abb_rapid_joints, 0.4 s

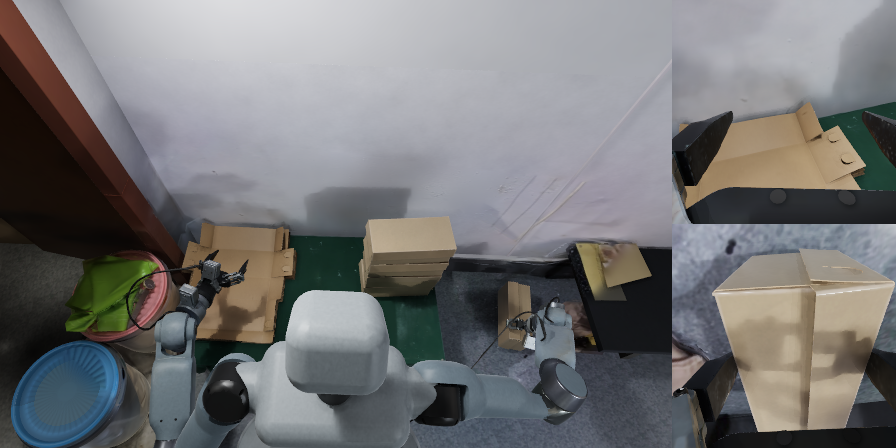R joints -50 22 -6 49 -119 39 22, 349 -717 120, 24 -7 -97, 19 98 -2, 91. L joints 101 -62 -72 -134 -39 33 26, 417 325 516, 92 -28 -29, -29 -96 1, 101. Camera -143 9 1606, 53 0 -85, 3 -100 2
T_ROB_R: MoveAbsJ [-50.5,21.7,-6.2,49.1,-119.3,39.0,21.9], vmax, fine, tool0;
T_ROB_R: g_MoveTo 90.7;
T_ROB_L: MoveAbsJ [100.7,-61.8,-72.1,-133.8,-39.3,33.5,26.0], vmax, fine, tool0;
T_ROB_L: g_MoveTo 101.4;

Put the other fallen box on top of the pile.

T_ROB_R: MoveAbsJ [-51.9,21.8,-4.3,51.0,-114.4,41.1,16.1], vmax, fine, tool0;
T_ROB_R: g_MoveTo 84.4;
